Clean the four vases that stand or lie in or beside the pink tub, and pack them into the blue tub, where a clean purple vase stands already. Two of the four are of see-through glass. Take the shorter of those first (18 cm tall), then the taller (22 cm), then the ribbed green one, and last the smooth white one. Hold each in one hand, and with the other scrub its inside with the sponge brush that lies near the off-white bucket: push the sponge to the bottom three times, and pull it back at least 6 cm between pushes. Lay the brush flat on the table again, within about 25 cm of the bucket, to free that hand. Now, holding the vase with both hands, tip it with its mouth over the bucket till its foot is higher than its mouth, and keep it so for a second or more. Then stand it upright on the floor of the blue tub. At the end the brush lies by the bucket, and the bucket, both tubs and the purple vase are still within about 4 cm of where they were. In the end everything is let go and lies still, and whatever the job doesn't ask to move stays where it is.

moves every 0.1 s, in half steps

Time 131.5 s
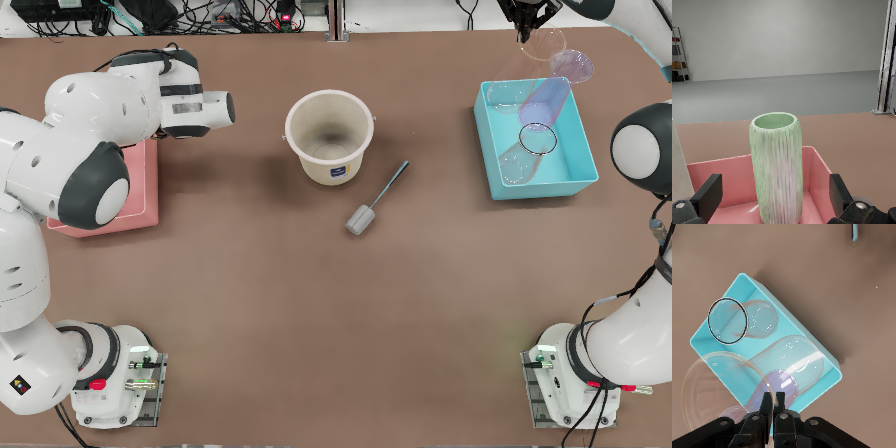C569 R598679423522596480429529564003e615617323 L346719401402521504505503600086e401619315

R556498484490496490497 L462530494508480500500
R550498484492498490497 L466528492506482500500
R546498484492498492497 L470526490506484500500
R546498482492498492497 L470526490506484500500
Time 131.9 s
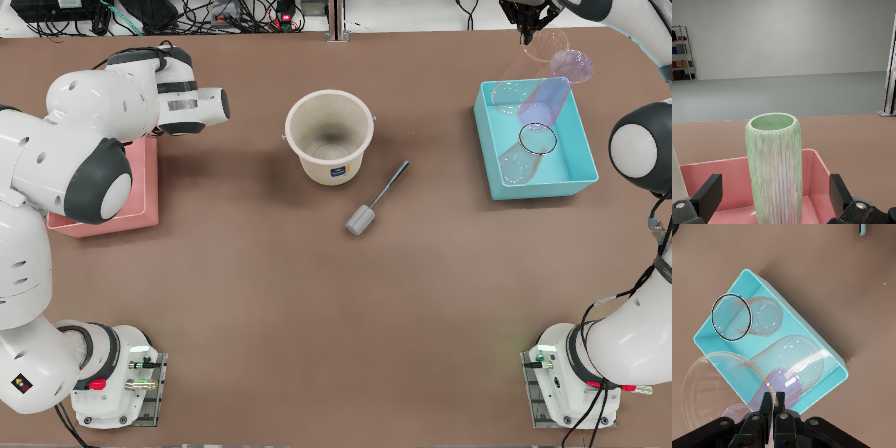C569 R600680423523595480429531563003e615617323 L343721402402521501502503600086e400620317

R546500482492498492497 L468526488506484500500
R548502482492498492497 L468526488506484500500
R548502482492498492497 L468526488506484500500
R546500482492498492497 L472524488506486500500
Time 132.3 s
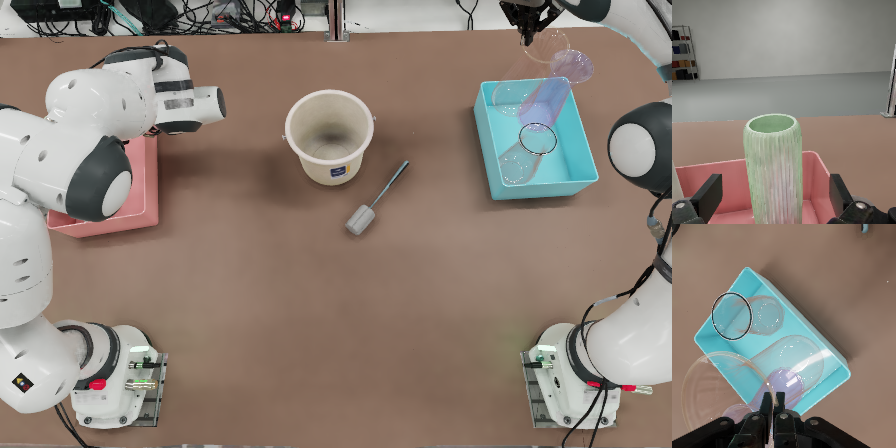C569 R601682423524595479429532563003e615618324 L340721402402521500501503600086e400621318

R544498482492498494497 L478524486506486500500
R542494480492496494497 L484522486506486500500
R542492480492496494497 L486520486506488500500
R542492480492498494497 L486520486506488500500
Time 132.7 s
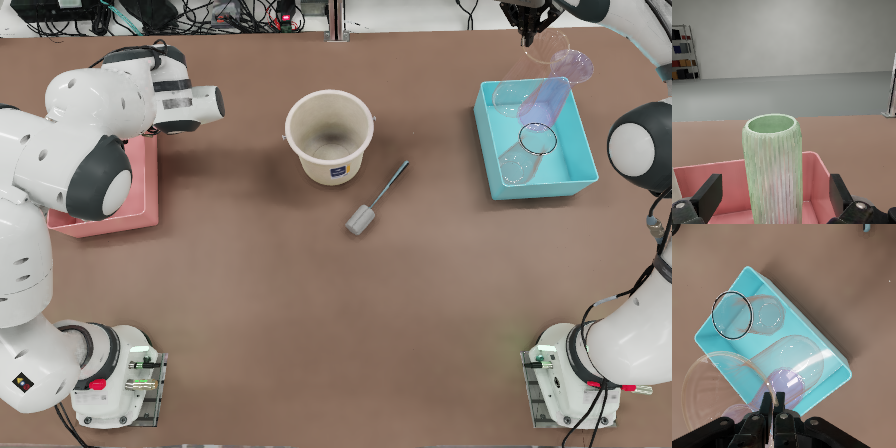C569 R601682423524595479429532563003e615618324 L340721402402521500500503600086e400621318

R540492480494498494497 L486520486506488500500
R540492480494498494497 L486520484506486500500
R540492480494498494497 L486520484506486500500
R540492480494498494497 L486518488504490502500
